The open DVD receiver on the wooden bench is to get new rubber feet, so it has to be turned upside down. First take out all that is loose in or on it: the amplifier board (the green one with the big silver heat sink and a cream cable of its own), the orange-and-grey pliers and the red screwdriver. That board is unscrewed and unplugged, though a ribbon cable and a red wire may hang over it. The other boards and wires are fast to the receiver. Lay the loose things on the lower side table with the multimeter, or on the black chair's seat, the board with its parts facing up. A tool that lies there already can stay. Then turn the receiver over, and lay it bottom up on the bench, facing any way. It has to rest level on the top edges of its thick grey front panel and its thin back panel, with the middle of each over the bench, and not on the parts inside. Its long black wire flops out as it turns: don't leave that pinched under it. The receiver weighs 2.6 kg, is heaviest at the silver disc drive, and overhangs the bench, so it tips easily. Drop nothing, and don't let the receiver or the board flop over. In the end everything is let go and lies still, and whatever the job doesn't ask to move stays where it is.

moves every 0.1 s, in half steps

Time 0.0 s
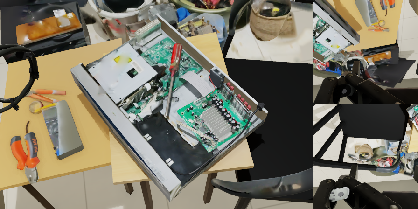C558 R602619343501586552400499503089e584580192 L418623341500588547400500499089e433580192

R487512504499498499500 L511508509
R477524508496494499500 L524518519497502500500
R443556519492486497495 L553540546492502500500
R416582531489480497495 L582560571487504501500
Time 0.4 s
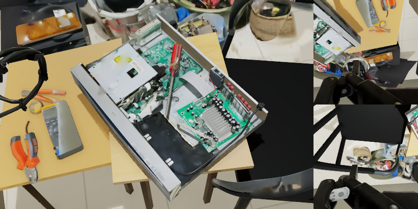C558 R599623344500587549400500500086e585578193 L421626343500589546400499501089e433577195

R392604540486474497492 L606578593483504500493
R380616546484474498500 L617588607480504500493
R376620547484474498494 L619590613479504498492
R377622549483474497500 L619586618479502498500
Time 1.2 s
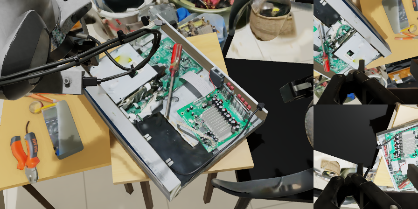C558 R565659353493594534405504470071e591558223 L454652368500596529400498507073e434554238

R373618556480474497494 L626588626479502498495
R372620560480474497500 L625588627479502498500
R370622561479474498492 L623588628480504500494
R371626563479474498500 L622590627482504501500
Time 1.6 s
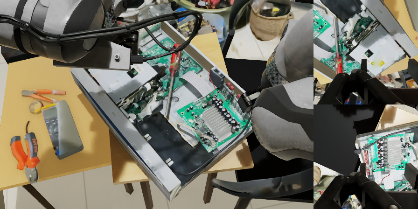C558 R547676359492597523410503457063e585552250 L471665383501598519401499510066e439553267

R384626561482476498495 L621590625482502501494
R396626559486478500500 L619590621480502502500
R425616549490484501500 L618590620479502504494
R451604541494490500500 L618588620477502505500
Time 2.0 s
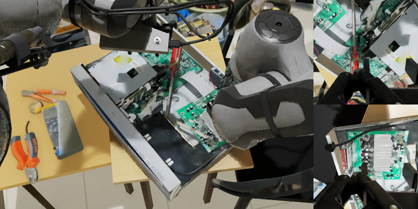C558 R534694364491598515414500449060e576555274 L489678397502599511401500513060e444562292

R473574532497494500500 L612590617479502504494
R484548527 L610592614480502505500
R490520521 L580592592484500504500
R493504518 L554588570490500504500
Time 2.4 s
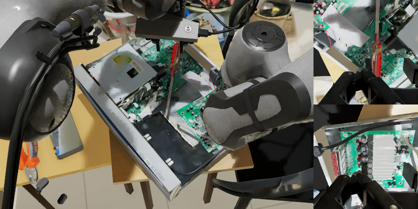C558 R532703366491599513414499449060e573559285 L502690409502600502401501516056e451576310

R494494514504496499500 L527568546494498503500
R497492511504496499500 L509544530
R498492510 L502516523
R497494508 L501498518
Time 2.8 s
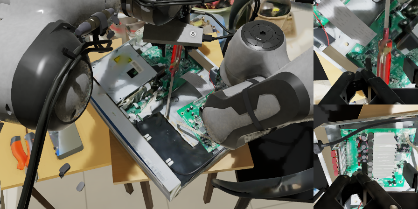C558 R531703367491599514415499448060e573559285 L506701413502600499401502515056e453585317

R498494507 L500490517
R499496504 L498490513
L498494510500500506500
L498496507
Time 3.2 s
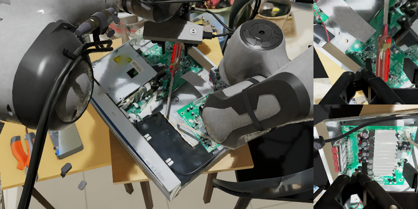C558 R531703368491599515416500447060e572559285 L506700414501600500401501515056e453586317

L501500504
hold
hold
hold
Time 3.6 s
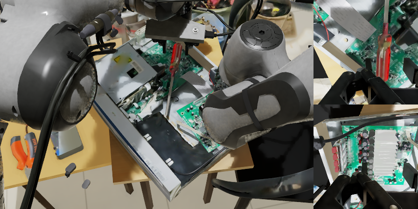C558 R531703368491599515415500447060e572559285 L506700414500600500401500515056e454586318

hold
hold
hold
hold
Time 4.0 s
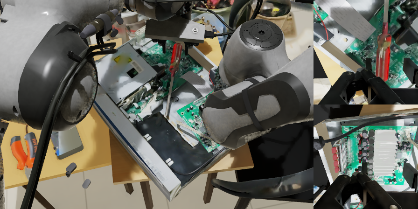C558 R531703368491599515415500447060e572559285 L506700415500600500401500515056e454587318

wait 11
R501506499 L499506499
R500514497 L499514499
R499532499 L500534497
R497550500 L500554497
R497558500 L501562499
R497558503 L503562503
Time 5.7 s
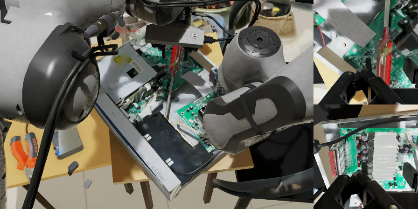C558 R531707367491598515415500447060e571561288 L505705413499600497401500515056e454588319

R497548506 L504548507
R497536508 L504534510507498499500
R496522510 L504522513507498499500
R496514510 L504514513507498499500
